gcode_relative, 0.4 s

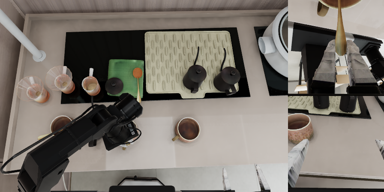R 130 -322 136, 98 7 -17, 7 -100 4, 101. L 217 43 118, -21 -26 -94, 44 -89 15, 16. Camera 154 -1 853, 30 -1 -95, 0 -100 1

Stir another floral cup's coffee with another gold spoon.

T2 G91 G1 X-11.0 Y7.8 Z-10.7 A3.8 B-6.2 C-11.2 S0.0
